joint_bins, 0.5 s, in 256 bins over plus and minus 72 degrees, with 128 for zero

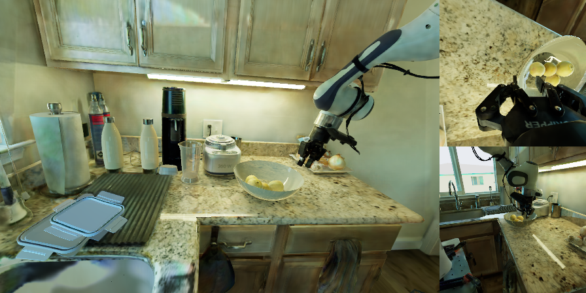R joints 32 17 -30 -125 40 140 -27, 574 65 150, 9 27 -96, 2 96 28, 42. Camera 90 690 427, 87 -39 -31, -39 -92 7

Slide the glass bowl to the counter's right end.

122 133 134 127 148 132 132 128
